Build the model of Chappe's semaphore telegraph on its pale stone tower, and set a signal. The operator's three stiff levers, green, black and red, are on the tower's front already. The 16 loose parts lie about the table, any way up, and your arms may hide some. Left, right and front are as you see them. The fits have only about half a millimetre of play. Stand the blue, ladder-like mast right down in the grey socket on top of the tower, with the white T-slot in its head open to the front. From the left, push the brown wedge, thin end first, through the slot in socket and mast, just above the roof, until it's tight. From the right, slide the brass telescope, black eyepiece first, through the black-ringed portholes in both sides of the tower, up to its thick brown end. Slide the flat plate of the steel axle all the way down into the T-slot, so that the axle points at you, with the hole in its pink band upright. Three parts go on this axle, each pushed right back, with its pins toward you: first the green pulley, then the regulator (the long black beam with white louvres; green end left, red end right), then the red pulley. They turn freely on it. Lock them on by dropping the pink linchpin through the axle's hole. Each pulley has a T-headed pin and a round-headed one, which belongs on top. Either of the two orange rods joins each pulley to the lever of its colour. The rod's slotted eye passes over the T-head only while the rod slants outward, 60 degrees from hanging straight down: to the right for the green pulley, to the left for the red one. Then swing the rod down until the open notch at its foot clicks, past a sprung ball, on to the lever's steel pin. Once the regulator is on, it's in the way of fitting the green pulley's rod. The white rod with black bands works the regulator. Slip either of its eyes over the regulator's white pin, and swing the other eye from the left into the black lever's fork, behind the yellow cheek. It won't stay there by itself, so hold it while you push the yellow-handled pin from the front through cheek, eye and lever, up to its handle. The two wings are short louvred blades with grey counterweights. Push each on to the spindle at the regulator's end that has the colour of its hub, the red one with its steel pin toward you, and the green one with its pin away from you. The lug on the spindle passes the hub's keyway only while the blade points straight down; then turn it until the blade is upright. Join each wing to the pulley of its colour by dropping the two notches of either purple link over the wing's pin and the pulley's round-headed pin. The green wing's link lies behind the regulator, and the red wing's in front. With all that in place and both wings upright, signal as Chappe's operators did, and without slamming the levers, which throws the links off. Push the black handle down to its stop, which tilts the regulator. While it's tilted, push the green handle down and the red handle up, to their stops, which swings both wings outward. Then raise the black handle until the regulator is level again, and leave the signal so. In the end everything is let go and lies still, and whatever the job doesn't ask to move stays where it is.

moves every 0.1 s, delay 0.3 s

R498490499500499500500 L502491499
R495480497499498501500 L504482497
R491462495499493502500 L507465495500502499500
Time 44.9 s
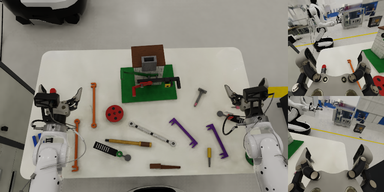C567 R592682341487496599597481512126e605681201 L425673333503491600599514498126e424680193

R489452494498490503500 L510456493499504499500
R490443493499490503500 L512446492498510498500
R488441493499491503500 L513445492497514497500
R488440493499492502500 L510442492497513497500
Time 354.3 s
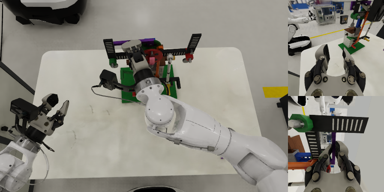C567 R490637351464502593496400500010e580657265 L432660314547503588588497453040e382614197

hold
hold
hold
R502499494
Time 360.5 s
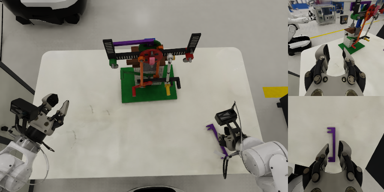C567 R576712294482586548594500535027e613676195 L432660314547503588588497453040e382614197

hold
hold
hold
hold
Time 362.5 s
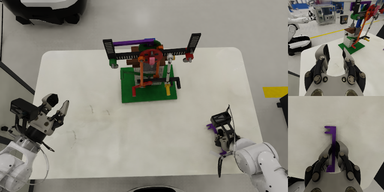C567 R576724296483586548594500535009e615674196 L432660314547503588588497453040e382614197

R500473502
R500475503e513493509
R500481503e514491508
R500490502
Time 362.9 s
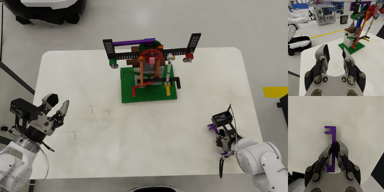C567 R576719295483587547594500535009e616674196 L432660314547503588588497453040e382614197

R499496501
R499498501
R499498501
R499498501
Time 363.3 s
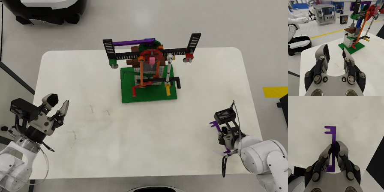C567 R576713296483586548594499534009e619672198 L432660314547503588588497453040e382614197

R500498501
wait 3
R500496501502498498491
R499493501505496496491
R496486502509493493491
R493480502511491492491
R488471506513489491491e516487503
R486467508513489490491e515488509
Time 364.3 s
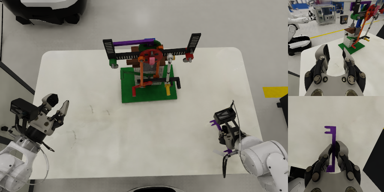C567 R576710297484584552592494538009e621670198 L432660314547503588588497453040e382614197

R482462511513489490491
R478459513513489490491
R476456515514489490491
R474455517514489490491
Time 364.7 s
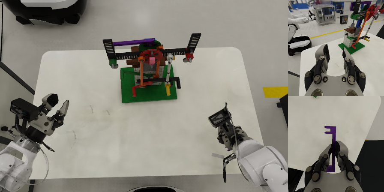C567 R572699300486575565584474548009e626667200 L432660314547503588588497453040e382614197

R472454518513489490491
R470453519513489491491
R468453521514489491491
R468454521514489490491
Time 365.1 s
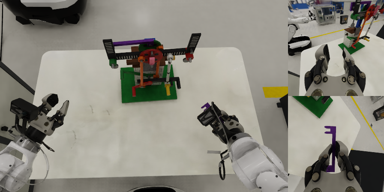C567 R563681306485563577571452552009e625667211 L432660314547503588588497453040e382614197

R468457522514489490491
R469458523513490491491
R469461524513490491491
R469463524514490490491
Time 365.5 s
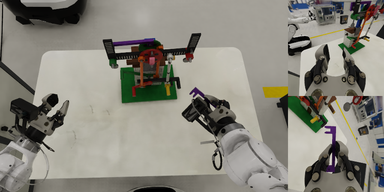C567 R551662314480548585554433551009e620668226 L432660314547503588588497453040e382614197

R470468523513490490491
R470470522513489490491
R473473523513490490491e489493520
R475477522513490490491e491493517
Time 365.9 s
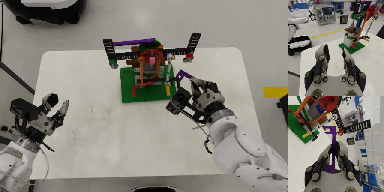C567 R538646324472534590537417543009e614666240 L432660314547503588588497453040e382614197

R478483521513490491491
R483488518511492492491
R490494513507495493491
R491495511507494494491
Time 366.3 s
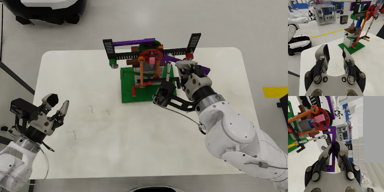C567 R527635333461520590519406529009e610662248 L432660314547503588588497453040e382614197

R492497512508494494491
R494499512507495494491
R495500508505497495491
R497500507505497496491
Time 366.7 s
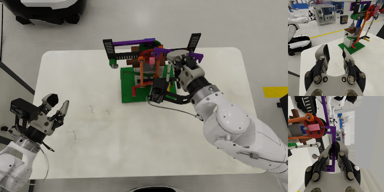C567 R521631338454512588508402518009e611658252 L432660314547503588588497453040e382614197

R497501507505496496491
R499502509505496495491
R498501507505496496491
R500502507505497496491
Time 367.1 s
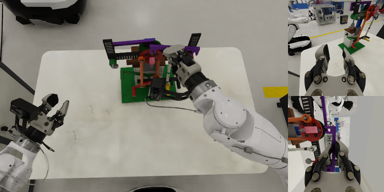C567 R519630341449507586501400509009e613655253 L432660314547503588588497453040e382614197

R500503506505497496491
R501503504502498497491
R501502502
Re497504499
